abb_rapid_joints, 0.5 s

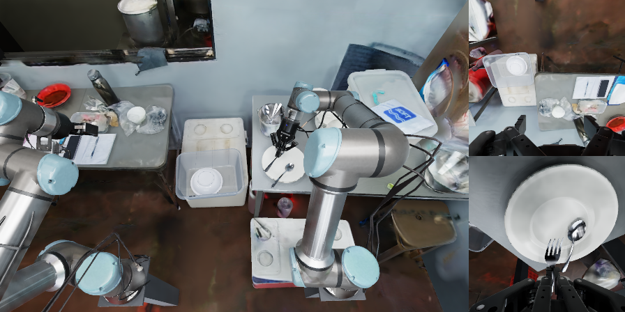R joints 87 -64 90 -83 -75 210, 488 -221 109, -53 29 -80, -58 -81 9, 6. L joints 72 -125 112 -104 -81 -15, 382 461 424, 48 2 -88, 1 100 3, 88. Camera -133 -27 1054, 55 0 -84, -2 -100 -2
T_ROB_R: MoveAbsJ [86.8,-63.7,90.5,-82.8,-74.5,209.8], vmax, fine, tool0;
T_ROB_R: g_MoveTo 5.9;
T_ROB_L: MoveAbsJ [72.3,-125.3,111.8,-103.6,-80.7,-14.8], vmax, fine, tool0;
T_ROB_L: g_MoveTo 87.6;

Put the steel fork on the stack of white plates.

T_ROB_R: MoveAbsJ [82.6,-62.7,102.1,-94.8,-68.0,214.4], vmax, fine, tool0;
T_ROB_R: g_MoveTo 2.6;
